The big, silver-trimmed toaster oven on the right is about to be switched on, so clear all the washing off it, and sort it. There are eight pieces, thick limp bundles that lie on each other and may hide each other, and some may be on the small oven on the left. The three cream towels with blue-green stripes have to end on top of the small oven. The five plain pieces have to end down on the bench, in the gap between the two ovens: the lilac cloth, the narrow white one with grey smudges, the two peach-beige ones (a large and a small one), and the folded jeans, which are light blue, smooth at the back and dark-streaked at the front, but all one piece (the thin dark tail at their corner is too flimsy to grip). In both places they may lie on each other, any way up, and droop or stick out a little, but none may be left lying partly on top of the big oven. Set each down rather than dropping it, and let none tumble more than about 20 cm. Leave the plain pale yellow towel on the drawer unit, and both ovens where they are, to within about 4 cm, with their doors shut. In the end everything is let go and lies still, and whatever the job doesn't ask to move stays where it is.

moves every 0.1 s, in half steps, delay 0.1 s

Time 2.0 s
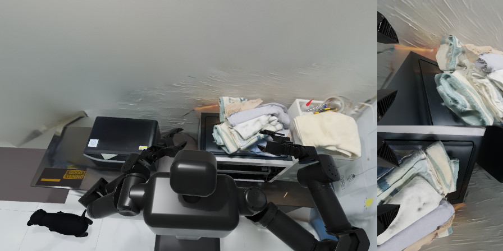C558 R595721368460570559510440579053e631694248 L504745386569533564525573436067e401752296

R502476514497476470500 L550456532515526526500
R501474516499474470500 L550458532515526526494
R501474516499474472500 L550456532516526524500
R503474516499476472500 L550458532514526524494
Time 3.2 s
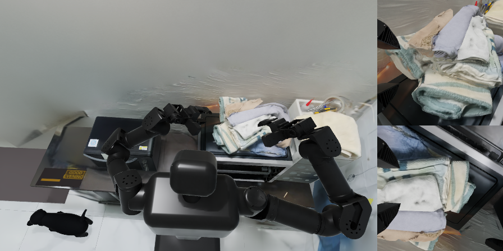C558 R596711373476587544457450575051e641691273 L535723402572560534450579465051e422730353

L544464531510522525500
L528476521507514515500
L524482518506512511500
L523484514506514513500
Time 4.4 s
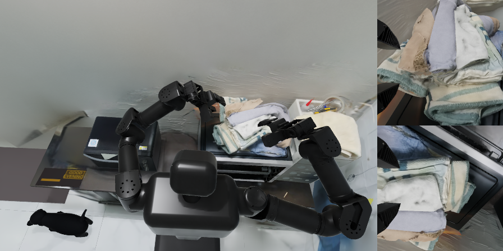C558 R596711373476587544457450575051e641691272 L549713411562574524426566490051e442708366

L509494505503506504500
L507494503e501472504
L502498502e496478501
L497498505
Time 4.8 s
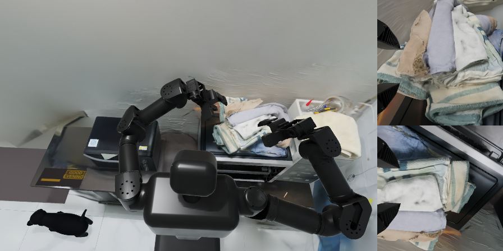C558 R596711373476587544457450575051e641691272 L551713411562575523424565493051e443705367

hold
hold
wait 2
R498518511 L511518504500500502505
R496536521 L522536508498500502505
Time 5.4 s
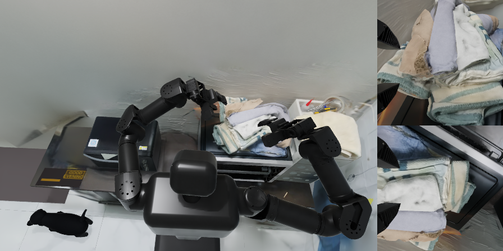C558 R596711374476586544457450575051e641691273 L551713412562575524424565492051e443705367

R490554526 L530552511
R487560531 L533558514
R488554524 L530554511
R487544519496498503500 L526546510e513500502
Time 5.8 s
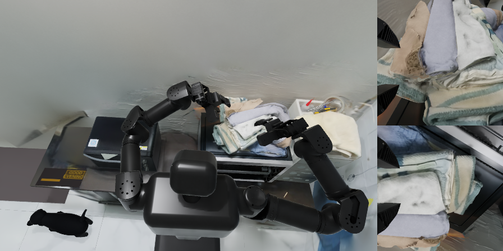C558 R595722380476586545457449575051e642691276 L558723414561575523424564492055e448707367

R489536516 L520536509e508494501
R492532514 L516528509
R492530512 L518524509
R490528512 L517524507
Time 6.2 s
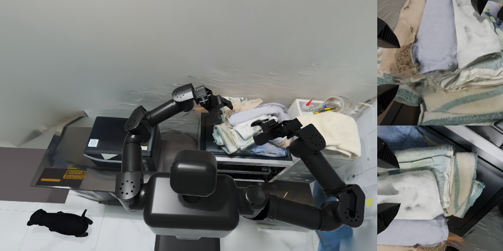C558 R594728383475586544457449575051e642692278 L562729416561576523424564492055e450707367

R493518505498500500460 L509516505500498500460
R496508501498500500460 L500508502500500500460
R497506496496498499460 L498500500500500500460e494482501
R497508494496498499473 L498500500500500502460e492478501
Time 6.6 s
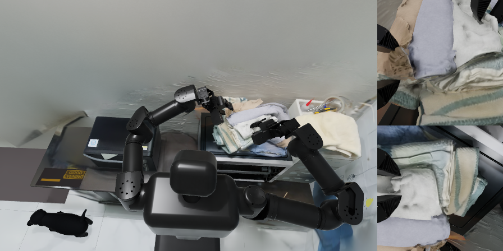C558 R593729385475586545458448575027e642692279 L563731416562575523424565492040e452707367

R497504494496498501475 L498494500502500502461
R497498494496500501475 L500494500500500500463
R497496496498500500476 L502492498498500500467
R498494498 L502490498500500500469
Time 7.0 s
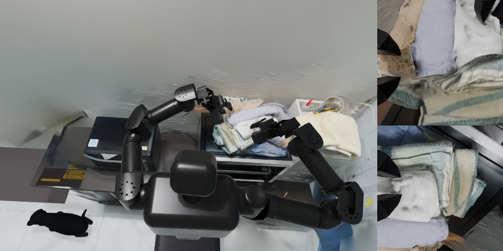C558 R593729384475586544458449575024e642692280 L563730417561576524424564492031e451704367

R498478498 L504472497500500500470
R498464500 L503456495500502500472e502464502
R497448507500500500480 L503430493502502498474e502454502
R494434509502500500483 L500420490502502500475
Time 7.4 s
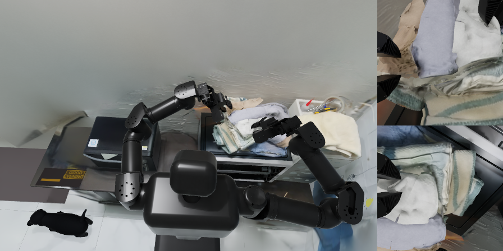C558 R593724383475587542457451576016e642692282 L562724417560576523423563491025e452700368

R490416514502498502486 L500404486502500498476
R489406516502498502487 L499390484502500498478
R491412516504500499487 L495386485502500498484
R488422512 L496386489502500498484
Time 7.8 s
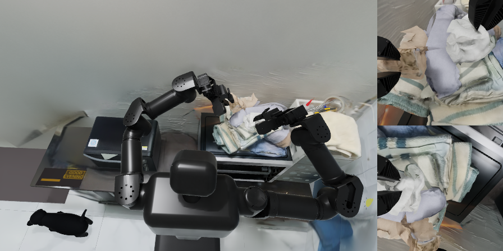C558 R592708385475587542457451576013e643692289 L562706414560576523423563491016e453691367

R491454508 L497418492502500500484
R496482503 L499450496
L500474498e497470492
L498478498e495470493
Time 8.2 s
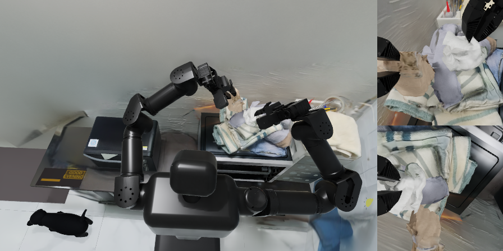C558 R590701387476587543457450575013e642691295 L561692412561576523423564492015e455683366

L494482503
L498486500
L500486498
L500486498
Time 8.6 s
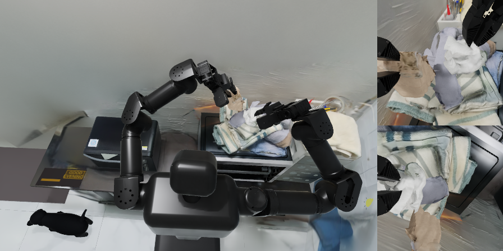C558 R590701386475587543457450575013e642691295 L561689412560576524423563492015e455679365

L498484498
L500488498e495478493
L502492498e495480495
L497498505
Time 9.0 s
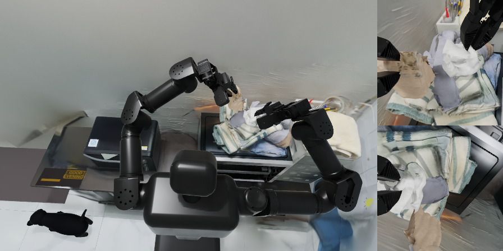C558 R590701386475587543457450575013e642691295 L561686411561576523424564492015e455677364

L498500502
L498498502
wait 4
L492502499500498500490
L486506498498496500490
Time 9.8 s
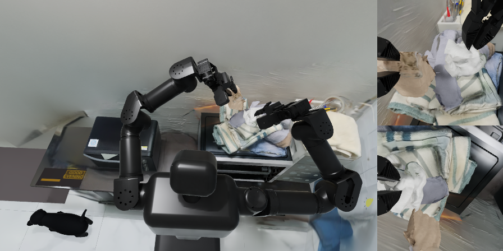C558 R590701386475587543457450575013e642691295 L561686412560576524423564492015e454676364

L477512498498492500490
L471518495498488500490
L462522494498486500490
L456526494498484500490
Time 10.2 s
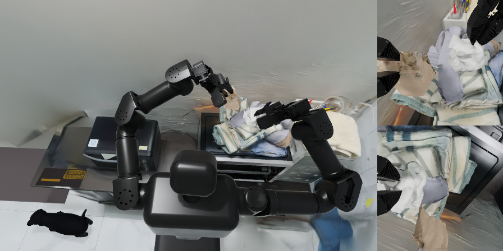C558 R590701386475587543457450575013e642691295 L555688411559576528424564485015e447677364

L448532493498482500490
L442534492496480503490
L437536491496478503490e441508488
L437534491498478502490
